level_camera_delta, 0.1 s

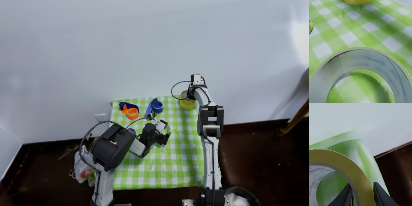R 251 747 769, 19 78 60, 95 0 -30, 22. L 26 786 521, 53 45 72, 80 1 -60, 83. Camera 829, -3 72 69, 100 4 0

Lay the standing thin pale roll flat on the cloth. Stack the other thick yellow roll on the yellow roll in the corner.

R500500500500500500490 L496516495497500502490
